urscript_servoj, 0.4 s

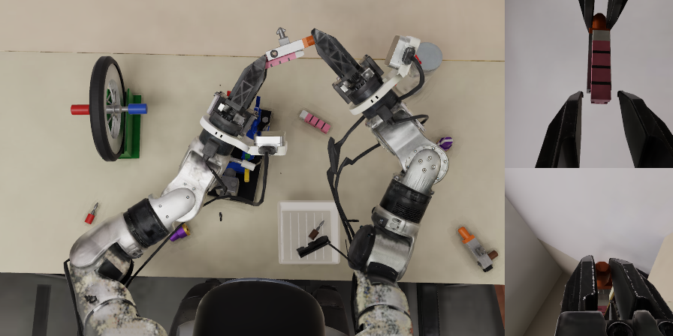R joints -58 -12 -32 21 80 62 7, 414 -59 280, 63 71 32, 49 -4 -87, 12. L joints -48 36 -46 -7 52 27 17, 387 10 257, 76 -45 47, 49 -8 -87, 24. Camera 72 8 938, 25 1 -97, 5 -100 0
servoj([-1.0085, -0.2014, -0.5540, 0.3638, 1.3915, 1.0759, 0.1256]) # right
rq_move(218) # right
servoj([-0.8429, 0.6225, -0.8112, -0.1177, 0.9073, 0.4642, 0.2954]) # left
rq_move(179) # left

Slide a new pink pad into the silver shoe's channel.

servoj([-1.0095, -0.1971, -0.5506, 0.3632, 1.3888, 1.0761, 0.1158]) # right
rq_move(255) # right
servoj([-0.8316, 0.6268, -0.8050, -0.1304, 0.9081, 0.4570, 0.3027]) # left
rq_move(172) # left
